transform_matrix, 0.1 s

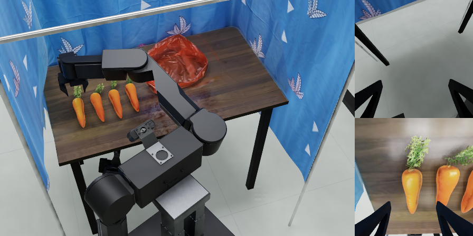R 686 -9 102, -1 0 -100, -38 -93 0, 65. L 494 -43 -226, 64 -55 -53, -71 -69 -13, 99. Base. Camera -553 495 1400, 50 -42 -76, -65 -76 0
right matrix: 0.926 -0.378 -0.012 0.686 -0.378 -0.926 0.004 -0.009 -0.013 0.001 -1.000 0.102; gripper: 0.065
left matrix: 0.297 -0.707 0.641 0.494 -0.458 -0.695 -0.554 -0.043 0.838 -0.129 -0.530 -0.226; gripper: 0.099
base: 0.000 0.000 0.000

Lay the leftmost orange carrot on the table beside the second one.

right matrix: 0.926 -0.378 -0.009 0.686 -0.378 -0.926 0.001 -0.009 -0.008 0.003 -1.000 0.118; gripper: 0.066
left matrix: 0.296 -0.707 0.643 0.494 -0.458 -0.695 -0.554 -0.043 0.838 -0.130 -0.529 -0.225
base: 0.000 0.000 -0.001
